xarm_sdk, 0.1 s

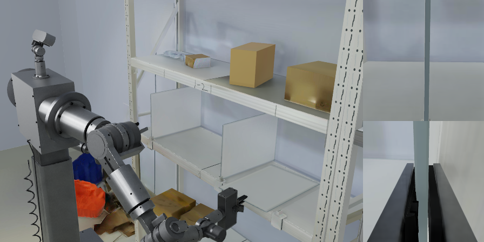R 654 -620 8, 98 17 -1, 0 -4 -100, 4. L 618 224 104, 98 1 18, 1 -100 0, 96. Base. Camera -510 -1734 961, 55 76 -34, 81 -59 0
right.set_servo_cartesian([654.0, -620.2, 7.7, -90.4, -2.1, -79.9])
right.set_gripper_position(39)
left.set_servo_cartesian([617.7, 223.7, 104.0, -0.9, -79.5, -178.6])
left.set_gripper_position(847)
base.move(0.0, 0.0, 0.0)

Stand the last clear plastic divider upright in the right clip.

right.set_servo_cartesian([660.4, -643.3, 30.3, -91.2, -8.7, -80.2])
right.set_gripper_position(0)
left.set_servo_cartesian([617.8, 223.5, 103.8, -0.5, -79.5, -179.0])
left.set_gripper_position(850)
